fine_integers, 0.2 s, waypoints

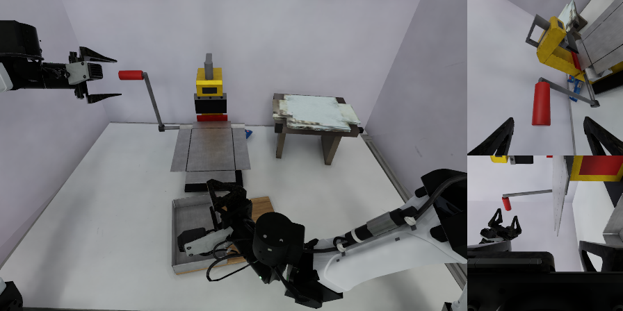R 229 46 190, 79 61 -1, 0 -1 -100, 84. L 495 319 338, 52 -82 -24, -49 -6 -87, 80. Camera -85 3 589, 75 0 -66, 1 -100 1
22937,4640,19028,-14635,7082,-7185,8444,49490,31868,33783,-11961,21092,-18888,7957

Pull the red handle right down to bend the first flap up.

25444,10879,16828,-13052,10937,-10968,8477,52129,29307,32983,-11726,21403,-18827,8023
